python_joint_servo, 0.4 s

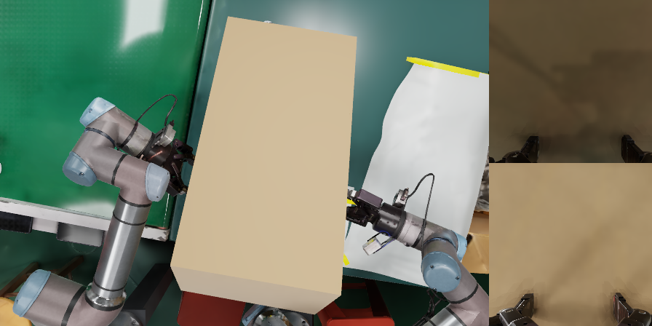R joints 41 -78 78 -27 -29 142, 548 -379 430, 38 90 -21, -50 1 -87, 88. L joints 69 -50 36 -44 -150 -105, 589 -28 420, -56 -71 -43, -70 12 71, 88. Camera 689 -168 1508, -5 2 -100, 0 -100 -2
right.servo_j([0.707, -1.353, 1.367, -0.474, -0.499, 2.475])
right.gripper.move(0.088)
left.servo_j([1.200, -0.871, 0.629, -0.775, -2.622, -1.836])
left.gripper.move(0.088)

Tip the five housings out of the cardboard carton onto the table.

right.servo_j([0.709, -1.372, 1.424, -0.394, -0.425, 2.098])
left.servo_j([1.198, -1.024, 0.889, -1.198, -2.566, -1.868])
left.gripper.move(0.087)
